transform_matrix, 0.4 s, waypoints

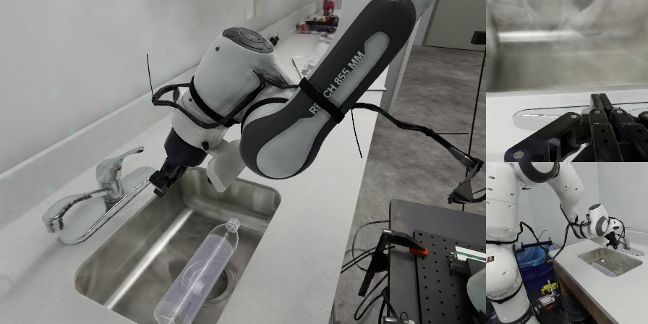R 664 96 64, 50 7 -86, 2 100 9, 4. Camera 347 478 460, 29 -77 -57, -93 -36 0
matrix: -0.866 0.023 0.500 0.664 0.067 0.995 0.070 0.096 -0.496 0.094 -0.863 0.064; gripper: 0.004

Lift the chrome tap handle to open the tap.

matrix: -0.810 -0.164 0.563 0.675 -0.135 0.986 0.093 0.088 -0.571 -0.001 -0.821 0.106; gripper: 0.001
